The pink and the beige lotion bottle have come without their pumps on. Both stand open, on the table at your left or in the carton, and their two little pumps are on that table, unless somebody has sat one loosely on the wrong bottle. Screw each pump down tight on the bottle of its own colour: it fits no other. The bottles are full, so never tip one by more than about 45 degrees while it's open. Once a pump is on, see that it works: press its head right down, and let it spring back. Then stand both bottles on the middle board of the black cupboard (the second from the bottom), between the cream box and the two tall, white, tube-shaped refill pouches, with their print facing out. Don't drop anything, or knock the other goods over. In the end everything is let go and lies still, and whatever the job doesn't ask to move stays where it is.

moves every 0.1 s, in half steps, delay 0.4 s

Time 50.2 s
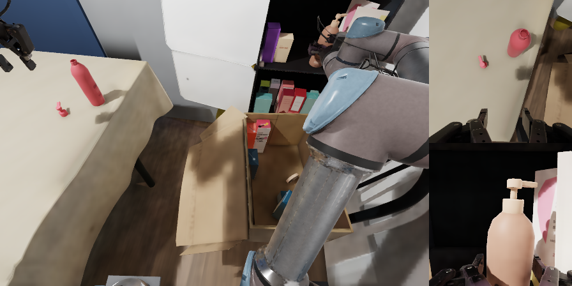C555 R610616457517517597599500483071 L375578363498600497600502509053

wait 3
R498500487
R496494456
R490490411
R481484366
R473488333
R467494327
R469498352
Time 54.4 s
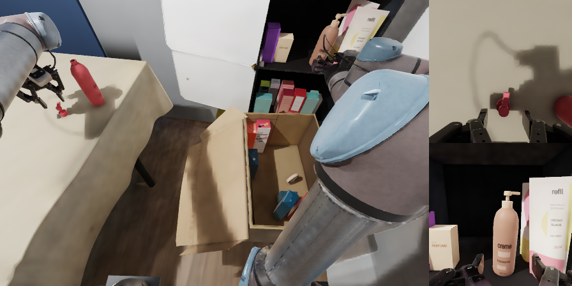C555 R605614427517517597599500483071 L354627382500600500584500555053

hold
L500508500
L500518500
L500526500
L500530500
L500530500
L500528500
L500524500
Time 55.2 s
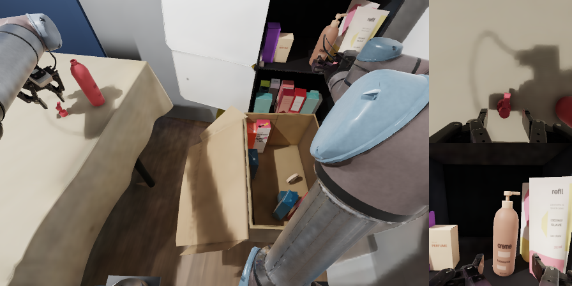C555 R605614427517517597599500483071 L354628382500600500584500555053

L500522500
L500522500
L500520500
L500520500
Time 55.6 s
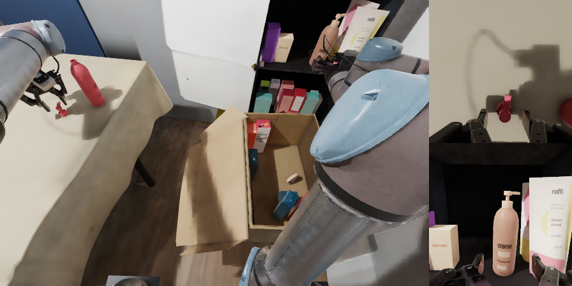C555 R605614427517517597599500483071 L354631382500600500584500555053

L500518500
L500516500
L502514501
L502512501
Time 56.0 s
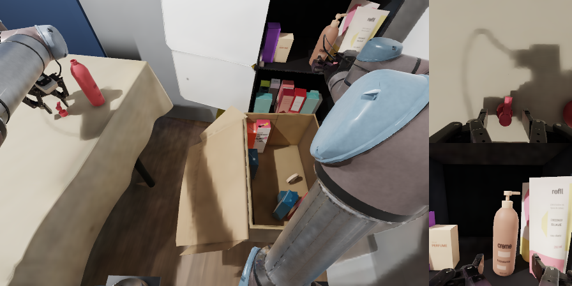C555 R605614427517517597599500483071 L354634382500600500584500555053

L502512501
L502510501
L502510501
L500510500
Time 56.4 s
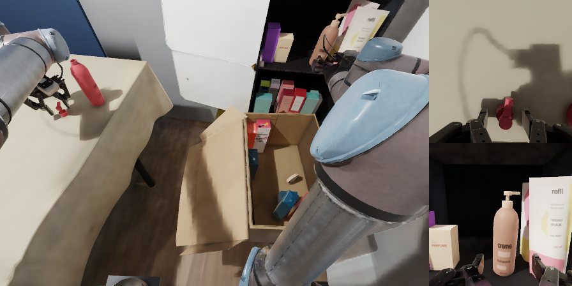C555 R605614427517517597599500483071 L354635382500600500584500555053

L500510500
L500510500
L502508501
L502508501
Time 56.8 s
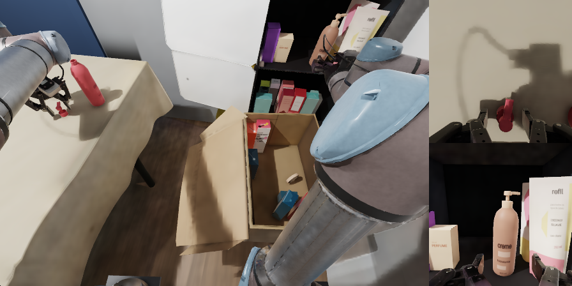C555 R605614427517517597599500483071 L354637382500600500584500555053

L502508501
L503510499
L501508498
L501506498500500500460
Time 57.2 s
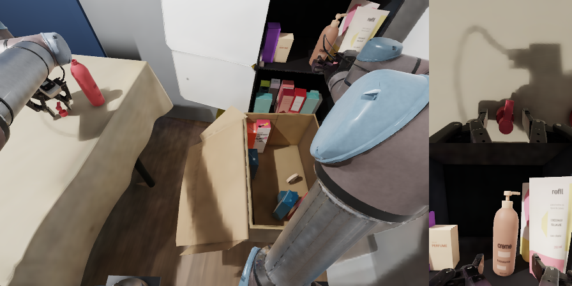C555 R605614427517517597599500483071 L354638382500600500584500555053

L500504500500500500460
L502502501500500500460
hold
L502502501500500500464
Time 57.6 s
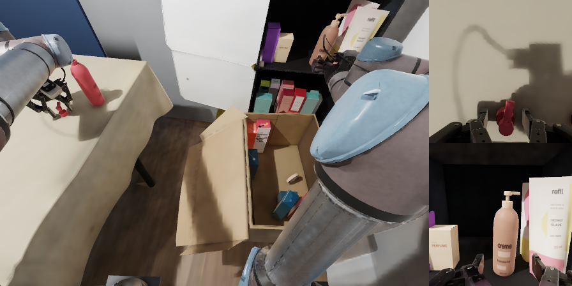C555 R605614427517517597599500483071 L354639382500600500584500555053

L500502500500500500475
L500500500500500500475
L500500500500500500475
hold
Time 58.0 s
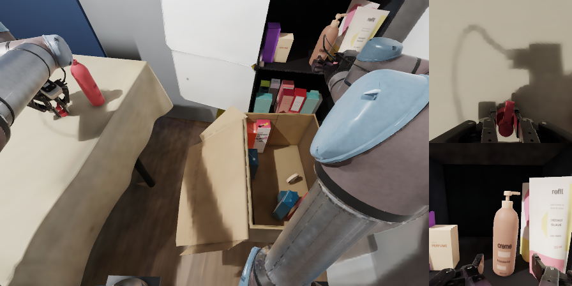C555 R605614427517517597599500483071 L354639382500600500584500555026

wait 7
L503486506
L508450518500508500490
L516398535500518500490
L527338548501530498490
L538290550501538498490
L550260541501544498490
L556254526500544500490
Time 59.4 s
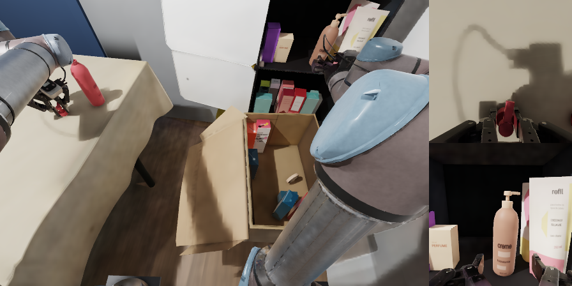C555 R605614427517517597599500483071 L354636383500600500585500553026

L555276509500540500490
L548322498500532500490
L532380493500522500490
L520428493500512500490
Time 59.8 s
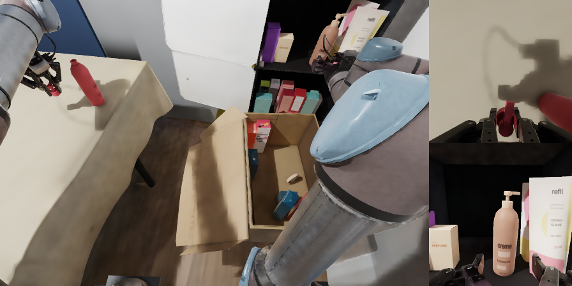C555 R605614427517517597599500483071 L358615389500600500591500542026

L512462495500506500490
L505480499
L503490499
L500494500
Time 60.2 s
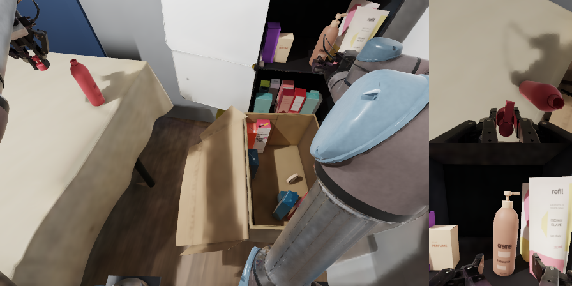C555 R605614427517517597599500483071 L363593389500600500596500528026

hold
hold
hold
hold
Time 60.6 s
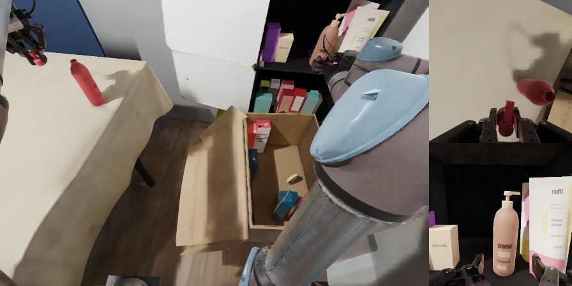C555 R605614427517517597599500483071 L364589389500600500596500527026

hold
R482500508500498500500
R432500525500490500500
R354498551500476500500
R258500576500462500500
R285500566500466500500
R203500571500454500500
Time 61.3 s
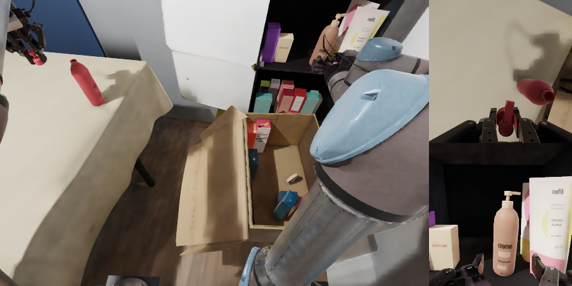C555 R604614428516517597599500484071 L364589389500600500596500526026

R269502550500464500500
R179502548500452500500
R247502532498462499500
R148502518498448499500
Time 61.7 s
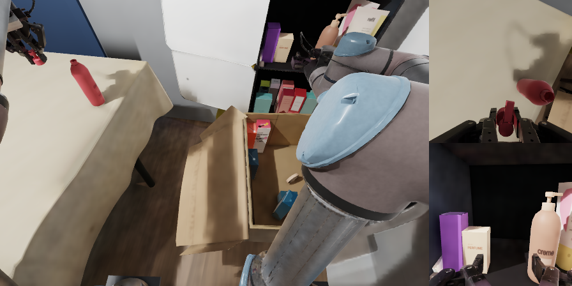C555 R582613435505517598600500495071 L364589389500600500596500526026

R223504509498458499500
R290504502500468500500
R206504480500456500500
R268504480500466500500
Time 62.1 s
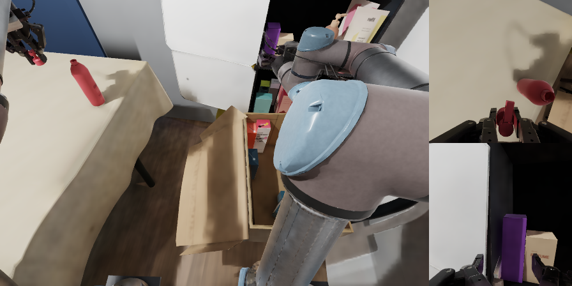C555 R545613441485517597599500515071 L364589389500600500596500527026

R147506445500448500500
R217506452500460500500
R285504459500468500500
R210506420500458500500
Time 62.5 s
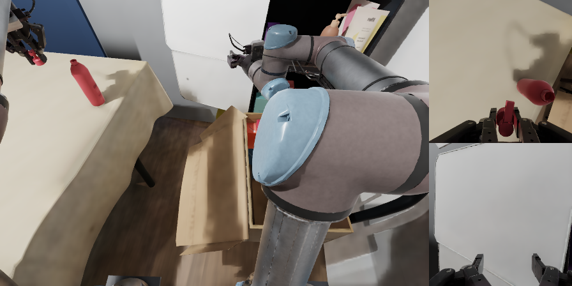C555 R512613441469517593595500532071 L364589389500600500596500527026

R274506434500466500500
R176508381500452500500
R243506400500462500500
R307506421500472500500
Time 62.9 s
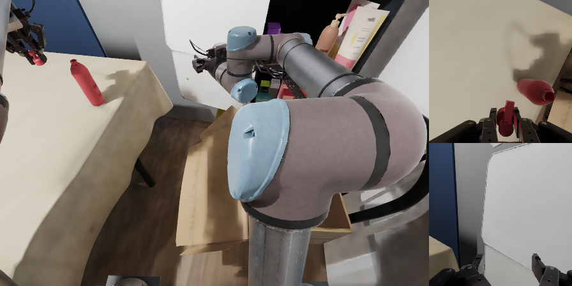C555 R480614435454517587588500547071 L364589389500600500596500527026

R259506381498462499500
R315506405498472499500
R251508358498460499500
R307508386500470500500
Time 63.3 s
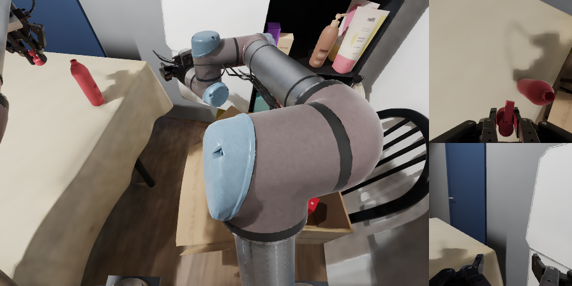C555 R446614424440517578579500561071 L364589389500600500596500527026

R280508357500464500500
R290508351500464500500
R321508367500470500500
R372506402500478500500
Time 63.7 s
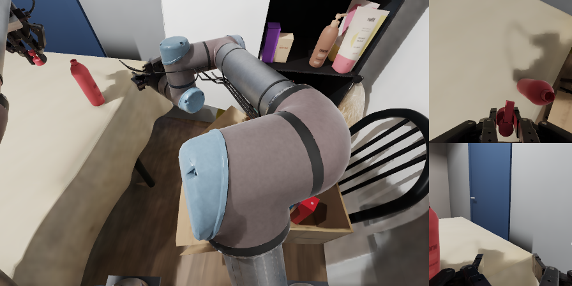C555 R425615413431517570571500570071 L364589389500600500596500527026

R423506438500486500500
R459504467500492500500
R481504484
R491504492
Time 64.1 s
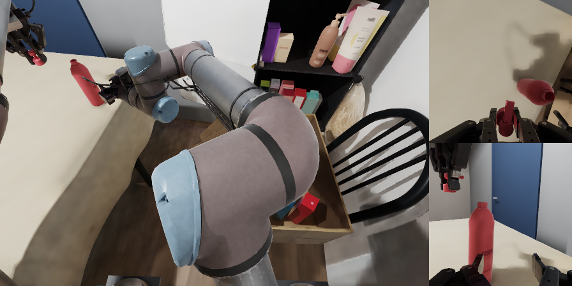C555 R400615396422517560561500579071 L364589389500600500596500527026

R495504497
R498504499
hold
hold
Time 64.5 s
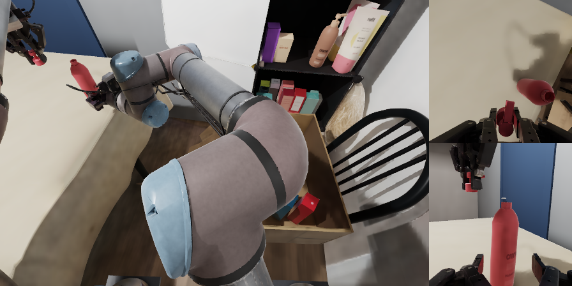C555 R393615391419517556557500582071 L364589389500600500596500527026

hold
hold
R490500508
R482500515
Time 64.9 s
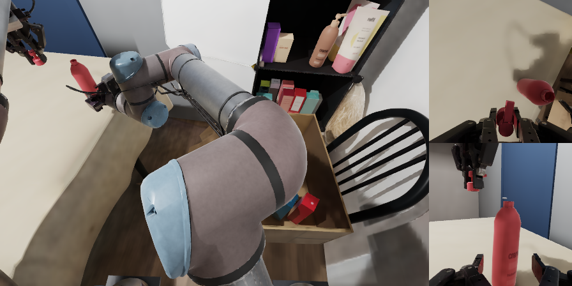C555 R393616390419517556557500582071 L364589389500600500596500527026

R472498520
R466498522
R466498522
R467500520
R471500518
R474500517
R475500515
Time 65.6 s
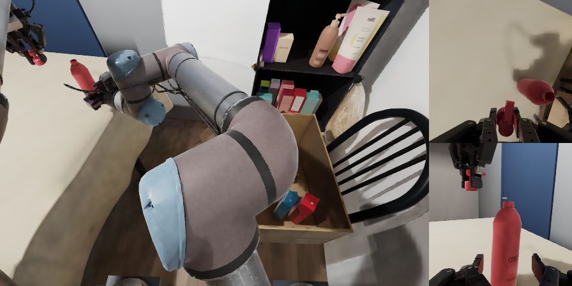C555 R390616392419517556557500582071 L364589389500600500596500527026

R477500515
R479500513
R481500512
R482498510
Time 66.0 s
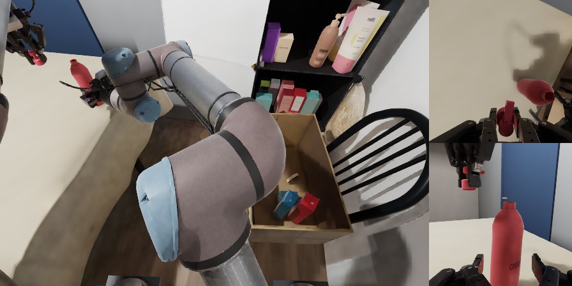C555 R386616395419517556557500582071 L364589389500600500596500527026

R485498510
R486498508
R488500509
R489500507
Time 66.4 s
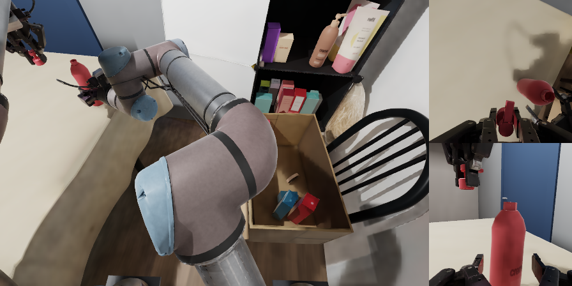C555 R384616396419517556557500582071 L364589389500600500596500527026

R490500506
R490500506
R492500505
R492500505
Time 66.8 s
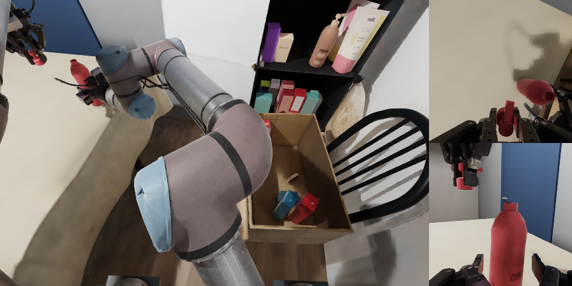C555 R382616398419517556557500582071 L364589389500600500596500527026

R492500505
R492500505
R492500505
R494500503
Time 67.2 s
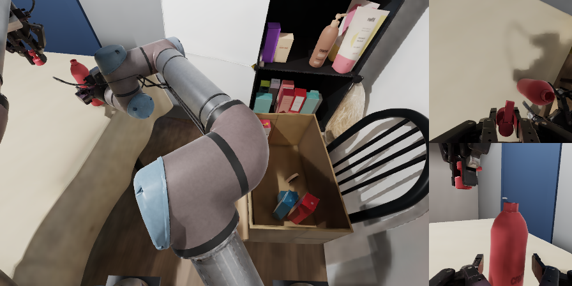C555 R381616399419517556557500582071 L364589389500600500596500527026

R494500503
R494500503
R492500505
R494500503
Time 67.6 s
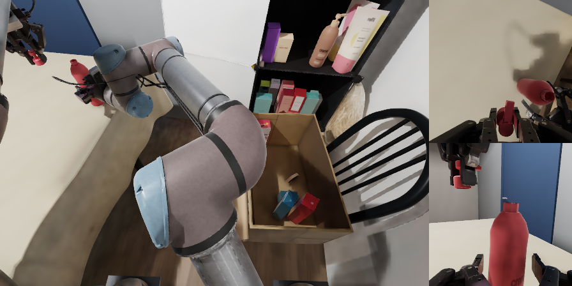C555 R380616399419517556557500582071 L364589389500600500596500527026

R495498501500500500460
R496498500500500500460
R497498501500500500460
hold
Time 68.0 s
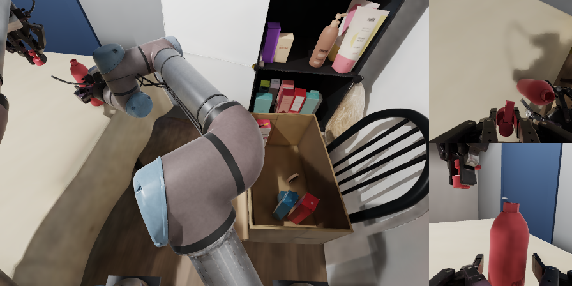C555 R379616400419517556557500582071 L364589389500600500596500527026

R500500500500502500460
R500500500498502499460
R500500500498500499460
R500500500498500499460
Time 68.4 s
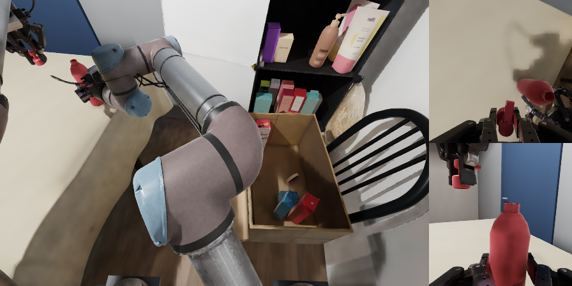C555 R379616400419517556557500582051 L364589389500600500596500527026

R500500500500500500460
hold
hold
hold
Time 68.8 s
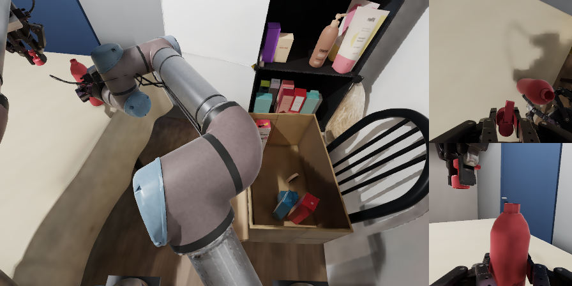C555 R379616400419518556557500582049 L364589389500600500596500527026

hold
hold
hold
hold
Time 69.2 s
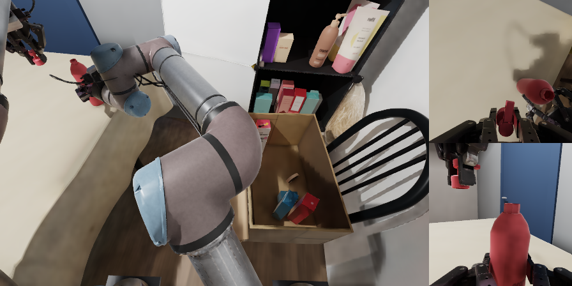C555 R379616400419518556557500582049 L364589389500600500596500527026

hold
L536504526497510501490
L603514570492530502490
L639520591489540503490
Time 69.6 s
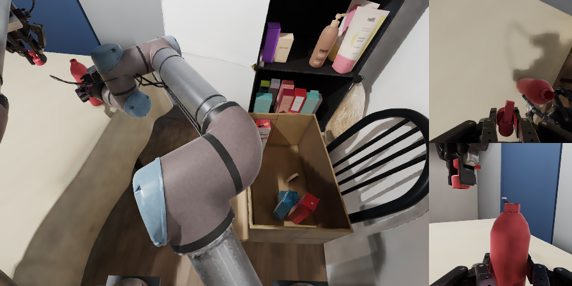C555 R379616400419517556557500582049 L364589389500600500596500526026

L623520579489536503490
L588514556492526502490
L552510530495514501490
L526506515497508501490
L512504507
L505504503
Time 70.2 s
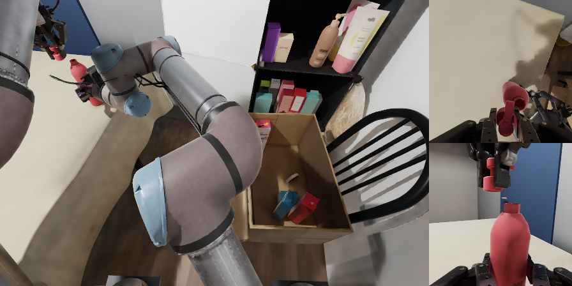C555 R379616400419517556557500582049 L377591398499600496599501514026

hold
hold
hold
hold
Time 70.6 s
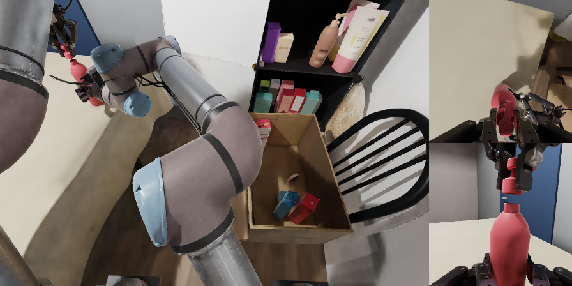C555 R379616400419518556557500582049 L382591400499600495600502509026

hold
L497504501
L497506501
L497508501503498499490
L497510501
L497508501
L498504499
L498504499
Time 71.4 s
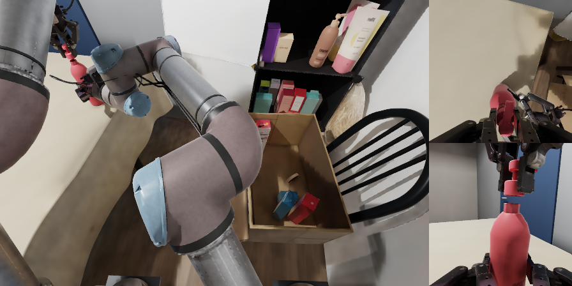C555 R379616400419518556557500582049 L382592401498600495600502509026

L498504499
L499504497
L501504498
hold
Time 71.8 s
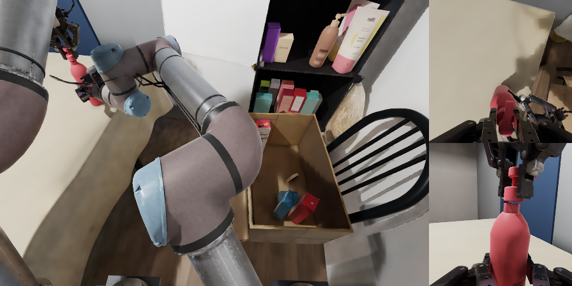C555 R379616400419517556557500582049 L382594401499600495600502509026

L500502500
L500502500
L500502500
L500502500
